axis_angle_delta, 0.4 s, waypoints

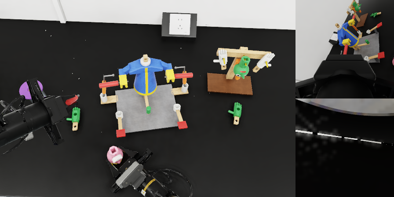R 367 81 41, 73 67 -16, -69 71 -14, 50. L 447 176 259, 64 -64 -43, -72 -30 -62, 13. Camera 135 -4 824, 49 -2 -87, -3 -100 1

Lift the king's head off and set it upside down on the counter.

right position: 0.0 0.1 0.0; rotation: 0.09 -0.12 0.99 0.1; gripper: 7.2
left position: 0.0 0.0 0.0; rotation: 0.63 -0.71 -0.32 0.1; gripper: 0.0
